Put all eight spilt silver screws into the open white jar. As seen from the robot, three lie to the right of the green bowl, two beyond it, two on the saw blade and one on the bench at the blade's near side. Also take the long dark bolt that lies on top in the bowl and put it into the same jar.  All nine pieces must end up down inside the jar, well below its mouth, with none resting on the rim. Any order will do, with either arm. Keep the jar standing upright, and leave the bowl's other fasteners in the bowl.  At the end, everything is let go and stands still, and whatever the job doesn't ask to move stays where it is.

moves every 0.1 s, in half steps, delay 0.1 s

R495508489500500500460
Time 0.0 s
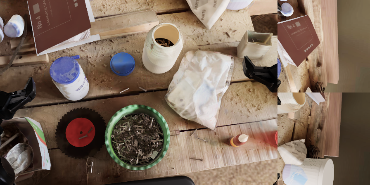C574 R583656330464529589593501537107e595683217 L425657313520528594598497480107e442685204

R490514479500500500460
R477534450503496488460
R464548428508494479460
R450574405512488461460
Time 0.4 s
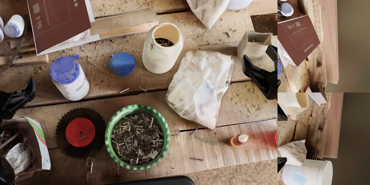C574 R580659324465527590592494538061e595682206 L425657313520528594598497480107e442685204

R446586393515482447472e568418303
R444596388498474440487e602398357
R450596393482470436500
R450572409475464441500
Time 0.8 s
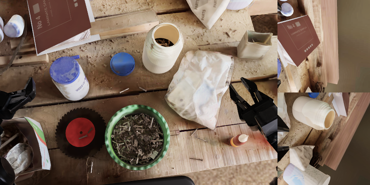C574 R571673306465534587577458547027e607669179 L425657313520528594598497480107e442685204

R454568413467462447500
R457558420462458454500
R455554422457456460500
R458552428453458466500
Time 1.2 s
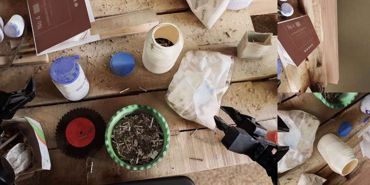C574 R563687288462567564544452576027e627655187 L425657313520528594598497480107e442685204

R456554428450460473500
R456560430447470483500e507502647
R456570428441482489500
R459572444458490494500
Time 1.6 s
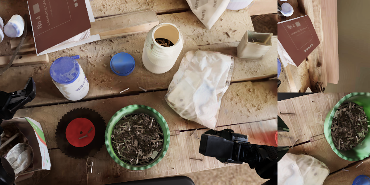C574 R555701269464591520518485597027e635652213 L425657313520528594598497480107e442685204

R465568463480492496500
R479558470490496499500
R489542485
R499522494
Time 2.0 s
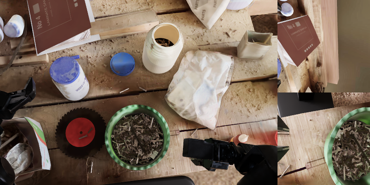C574 R550714262466594505513499599027e631657221 L425657313520528594598497480107e442685204

R501510494
hold
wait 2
R500506498
R500512496
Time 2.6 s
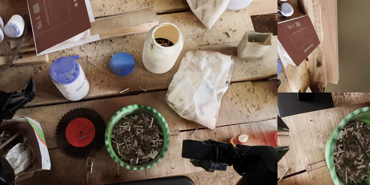C574 R549716261466594505513500599027e631657219 L425657313520528594598497480107e442685204

R500514496
R500514496
R501514494
R501514494
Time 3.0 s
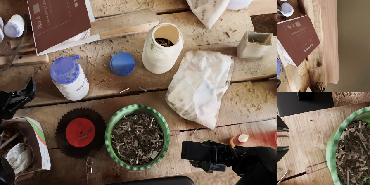C574 R549718261466594505513499599027e631658218 L425657313520528594598497480107e442685204

R500512496
R500512496
R500512496498502500500
R500514496
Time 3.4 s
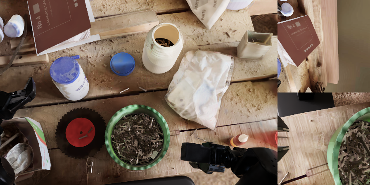C574 R549721260466594505513500599027e631658217 L425657313520528594598497480107e442685204

R500516498
R500516498
R500514496e494510483
R500508496e493510485
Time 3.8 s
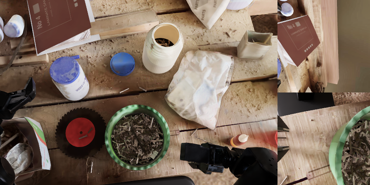C574 R550723260466594505514500599027e630659216 L425657313520528594598497480107e442685204

R499510494
R500510500
R502512500
R502512500
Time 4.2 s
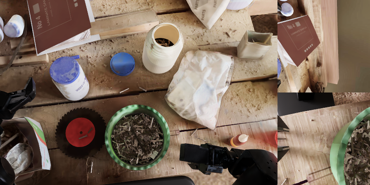C574 R549725259466594504514500599027e629660214 L425657313520528594598497480107e442685204

R500500500
R500500500500500500500
R500498500
hold
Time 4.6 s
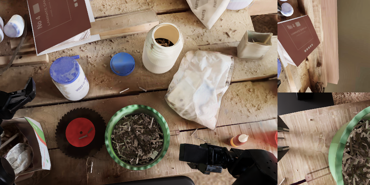C574 R549725260465594505514500599027e629660214 L425657313520528594598497480107e442685204

R502500500500500500473
R502500500500500500473
R502500500500500500484
hold
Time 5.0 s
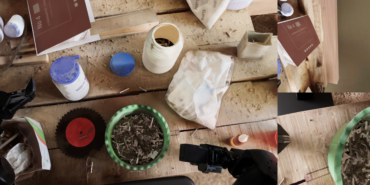C574 R549725260465593505513500599002e629660214 L425657313520528594598497480107e442685204

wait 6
R500484502
R500470504
R492432523
R486404541502498500498
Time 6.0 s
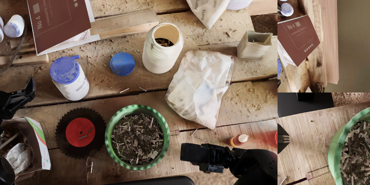C574 R549721260465594503514501599002e630659217 L425657313520528594598497480107e442685204

R475386576514476499498
R469382596522458500498
R473384616529444495498
R475392620531438489498
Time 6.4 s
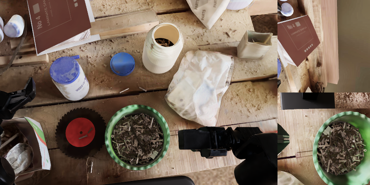C574 R544701271465594501493496600002e629652235 L425657313520528594598497480107e442685204

R476398626534436485498
R472402626532434483498
R470408630528436482498
R468412632526440482498
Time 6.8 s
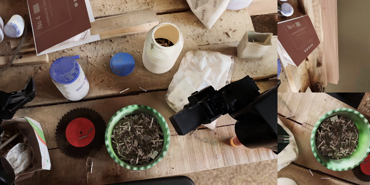C574 R539683293474596504446482582002e626640254 L425657313520528594598497480107e442685204

R465422635520458484498
R461428635514472483498
R457450637509486485498
R455466640507496489498e403448575
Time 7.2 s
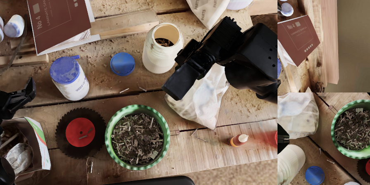C574 R533670320484598508423483561002e613633270 L425657313520528594598497480107e442685204

R461500623503500490498e410452558
R467518613505502492498
R477528574
R484524541
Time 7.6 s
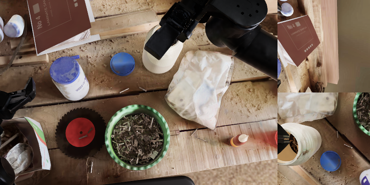C574 R527671343490599510422486561002e596627280 L425657313520528594598497480107e442685204

R492512517
R495502506
R498496500
R498496500
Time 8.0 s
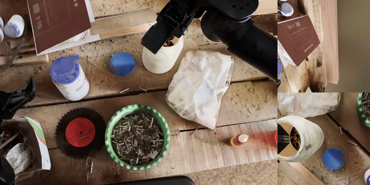C574 R525674347490599510422486561002e592627282 L425657313520528594598497480107e442685204

R498496500
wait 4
R498506504
R495512508
R497524510
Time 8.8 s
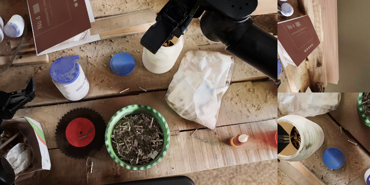C574 R525674347490599511422486561002e591627282 L425657313520528594598497480107e442685204

R497534508
R500534502498500500515
R500528500498500500515
R500514500498500500512e500494502
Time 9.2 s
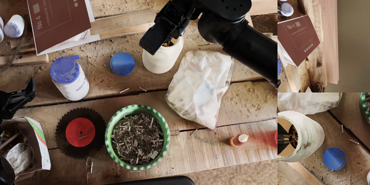C574 R524679349490599511422486560009e590628282 L425657313520528594598497480107e442685204

R500508498e502492502
R504500502
R504500502
hold
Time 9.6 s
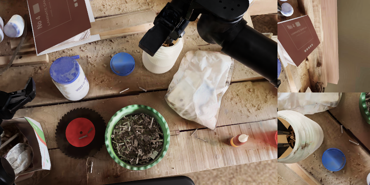C574 R524680348491599510421486560016e590627282 L425657313520528594598497480107e442685204

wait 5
R502486498
R505472494
R515460465502498500500
R528460440502494500500
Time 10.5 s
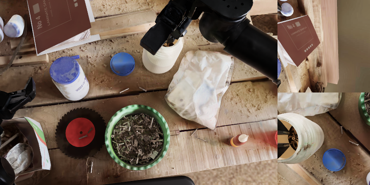C574 R526677347491599510422487561016e593627281 L425657313520528594598497480107e442685204

R545486408502488500510
R557512387502486498510
R564534375498484496507e604504441
R562544375497482494500e592500438
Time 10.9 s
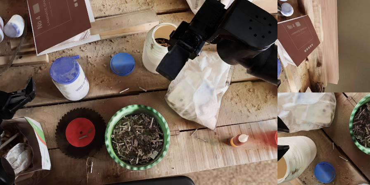C574 R534675328490599511417486554024e609627274 L425657313520528594598497480107e442685204

R562554377495482491500
R559560379493482491500
R557574385491486491500
R552584390491488491500
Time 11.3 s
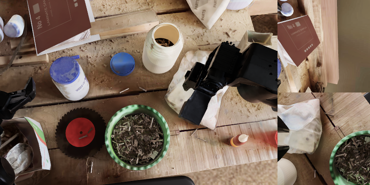C574 R546685305494600507411492544025e625628262 L425657313520528594598497480107e442685204

R545602402489494491500
R540614413489498493500
R528616436490498495500
R518610455492498497500
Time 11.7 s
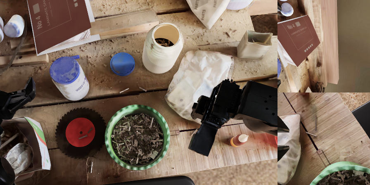C574 R554705289499600502409498541025e631631253 L425657313520528594598497480107e442685204

R508580475
R503554484
R499526494
R499510494e496514496
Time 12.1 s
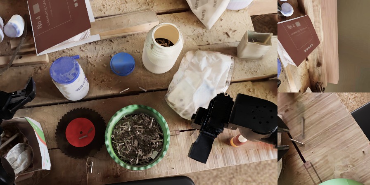C574 R556719285500600500409500541025e630636252 L425657313520528594598497480107e442685204

R496502496e498510496
R496502496
hold
hold
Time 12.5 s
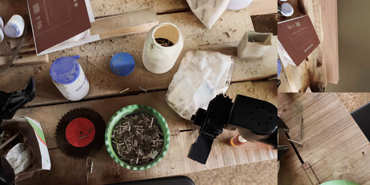C574 R556720285499600500409500541025e630637251 L425657313520528594598497480107e442685204

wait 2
R496504498
R493508493
R493516493
R495522493
R498526496
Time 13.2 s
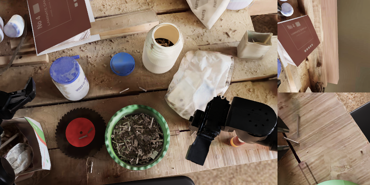C574 R555722284500600500409500541025e629638251 L425657313520528594598497480107e442685204

R498526496
R500518496
R500510498
R500506500500500498475
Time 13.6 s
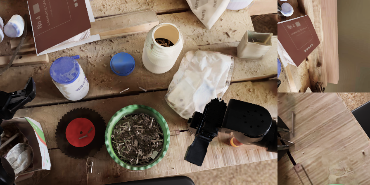C574 R555726283500600500409500541025e628640252 L425657313520528594598497480107e442685204

R498504500500500498475
R498502498500500500485
R500502498500500500495
R500502498500500500495
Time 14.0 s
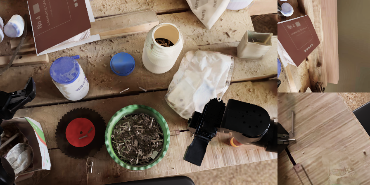C574 R555726284500600500409500541006e628640252 L425657313520528594598497480107e442685204

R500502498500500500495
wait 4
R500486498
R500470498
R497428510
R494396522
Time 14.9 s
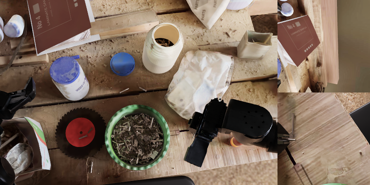C574 R555722282501600499409501541005e628639252 L425657313520528594598497480107e442685204

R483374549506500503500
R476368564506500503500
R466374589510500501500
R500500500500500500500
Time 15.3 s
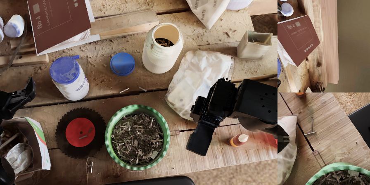C574 R552699291501600499409501541000e629633255 L425657313520528594598497480107e442685204

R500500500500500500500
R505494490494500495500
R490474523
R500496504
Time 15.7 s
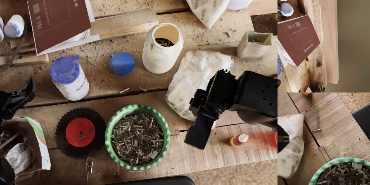C574 R551697293502600500409502541000e628632257 L425657313520528594598497480107e442685204

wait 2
R505506494500498500526
R509516487500496500526
R514524477498478502520
R517530471498460502505
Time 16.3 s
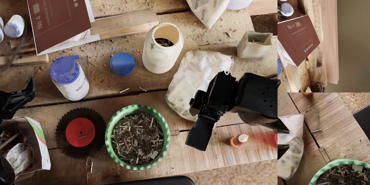C574 R552698291501600500407501537022e628631256 L425657313520528594598497480107e442685204

R522532474498446500500
R520532474498436500500
R520530480500432500500
R520528480500430500500
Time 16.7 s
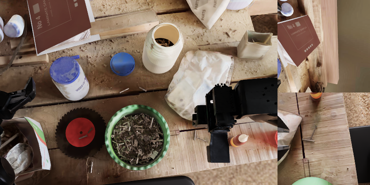C574 R555705285500600500400500495025e630631255 L425657313520528594598497480107e442685204

R516528479500430500500
R514528481500430500500
R514530479500430500500
R514530477500432500500
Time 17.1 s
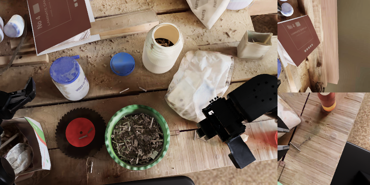C574 R559711281500600500416500446025e627631258 L425657313520528594598497480107e442685204

R512528477498446500500
R510526477498458502500e494520497
R508526479498478502500e501518490
R504526476
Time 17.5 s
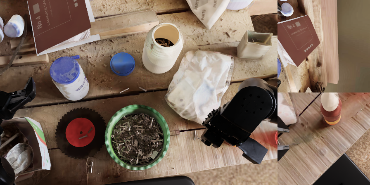C574 R562717278500600500441500420025e625633259 L425657313520528594598497480107e442685204

R503516484
R503506490
hold
hold
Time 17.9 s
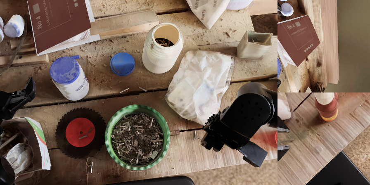C574 R562719276500600500442500419025e625635258 L425657313520528594598497480107e442685204

hold
R492504499500490500500
R484508503500478500500
R482516502500476500500
R486524503500478500500
R492528499500488500500e489498513
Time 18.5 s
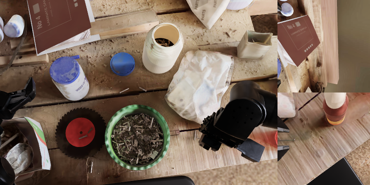C574 R560722276500600500453500412025e623636260 L425657313520528594598497480107e442685204

R494524495e493490511
R502514500
R500506502
R498504502500500500475
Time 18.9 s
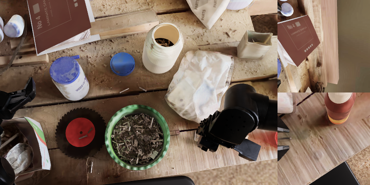C574 R560726276500600500456500410025e621636262 L425657313520528594598497480107e442685204

R498502502500500500475
R500502500500500500485e497488508
R500504496e499488508
R500502498
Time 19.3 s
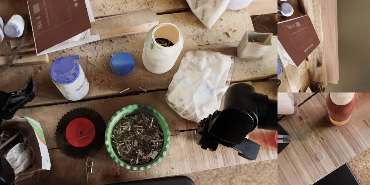C574 R560726276500600501456501410003e621635262 L425657313520528594598497480107e442685204

R500502496
R500504496
R500504496
R500502496
R500502496
R498488498
R498474500
